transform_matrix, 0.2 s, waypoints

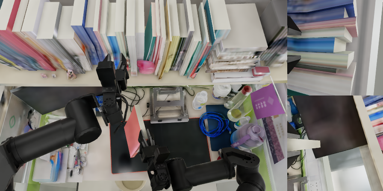R 391 -8 341, 94 24 -22, 17 -94 -29, 23. L 581 88 644, 98 -1 -18, 0 -100 6, 36. Camera 145 5 1295, 41 -1 -91, -3 -100 0
right matrix: 0.280 0.172 0.945 0.391 -0.233 -0.942 0.241 -0.008 0.931 -0.287 -0.223 0.341; gripper: 0.023
left matrix: 0.183 -0.001 0.983 0.581 0.060 -0.998 -0.012 0.088 0.981 0.061 -0.182 0.644; gripper: 0.036

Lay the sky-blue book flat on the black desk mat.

right matrix: 0.275 0.118 0.954 0.387 -0.291 -0.936 0.199 0.009 0.916 -0.332 -0.223 0.307; gripper: 0.000
left matrix: 0.183 -0.001 0.983 0.581 0.059 -0.998 -0.012 0.088 0.981 0.061 -0.183 0.644
